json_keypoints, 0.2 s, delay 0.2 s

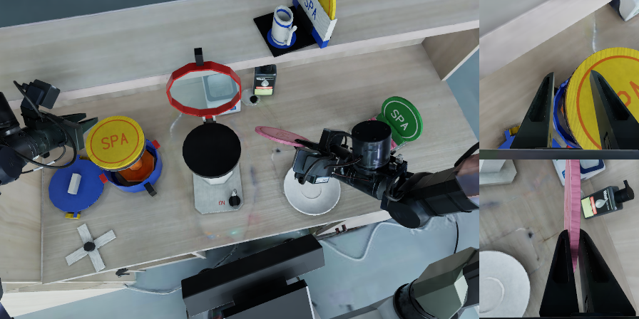R 345 -201 203, 76 37 -53, 65 -47 60, 6. L 553 209 196, 54 -61 -58, -68 -72 12, 29. Camera 140 0 792, 34 -12 -93, -32 -95 0
{"right": {"points": [253.4, -245.3, 266.0, 336.6, -194.4, 194.9, 353.4, -206.7, 210.5]}, "left": {"points": [488.4, 282.1, 266.0, 536.7, 191.8, 198.9, 569.7, 226.9, 193.1]}}

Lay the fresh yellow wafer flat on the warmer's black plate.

{"right": {"points": [254.2, -293.0, 271.1, 334.4, -249.6, 192.3, 348.7, -263.7, 202.2]}, "left": {"points": [488.2, 282.0, 265.9, 536.8, 191.8, 198.9, 569.6, 226.6, 193.1]}}
